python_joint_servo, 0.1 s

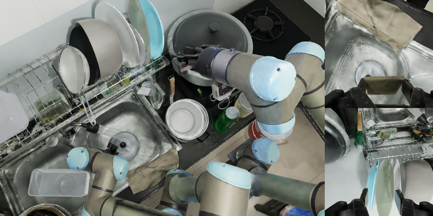R joints 108 -116 84 -108 -100 20, 365 -36 664, 77 8 -63, 2 99 15, 48. L joints -50 -76 -131 -71 79 12, 356 307 134, 2 -23 -97, -49 85 -21, 63. Camera 75 230 1264, 29 -20 -93, -57 -82 0
right.servo_j([1.882, -2.024, 1.464, -1.890, -1.740, 0.349])
right.gripper.move(0.048)
left.servo_j([-0.866, -1.318, -2.286, -1.243, 1.373, 0.216])
left.gripper.move(0.063)

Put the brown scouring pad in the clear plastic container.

left.servo_j([-0.712, -1.399, -2.239, -1.331, 1.478, 0.167])
left.gripper.move(0.024)
